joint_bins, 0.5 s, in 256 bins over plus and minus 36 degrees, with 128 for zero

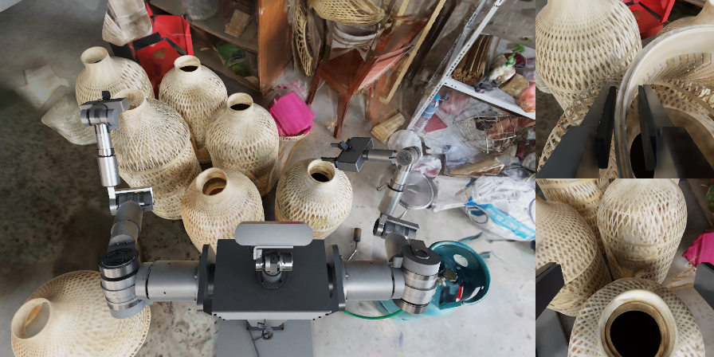R joints 140 -73 -80 -94 62 108 -32, 535 -252 758, 45 71 -55, 83 -56 -5, 80. L joints -140 -72 90 -84 -10 80 -5, 755 654 805, 81 14 -57, 17 -99 0, 13. Camera -142 29 1736, 49 -2 -87, -1 -100 2

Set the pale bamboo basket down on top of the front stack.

192 114 136 149 176 183 144 255 128 128 128 128 128 128 128 0
